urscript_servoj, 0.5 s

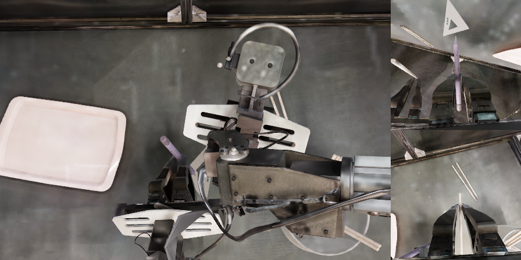R joints -8 16 6 -39 77 108, 189 -92 144, 59 -17 -79, -24 -97 3, 3. L joints -9 29 10 66 73 34, 124 11 102, 86 -13 -50, -3 96 -29, 8. Camera -7 -13 703, 29 0 -96, -1 -100 0
servoj([-0.1459, 0.2750, 0.0981, -0.6771, 1.3372, 1.8783]) # right
rq_move(242) # right
servoj([-0.1499, 0.5096, 0.1719, 1.1485, 1.2670, 0.5950]) # left
rq_move(222) # left

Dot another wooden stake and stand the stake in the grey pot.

servoj([0.0115, 0.1721, 0.1316, -0.8806, 1.5985, 2.0008]) # right
rq_move(255) # right
servoj([-0.1610, 0.4888, 0.1838, 1.1452, 1.2706, 0.5991]) # left
rq_move(255) # left
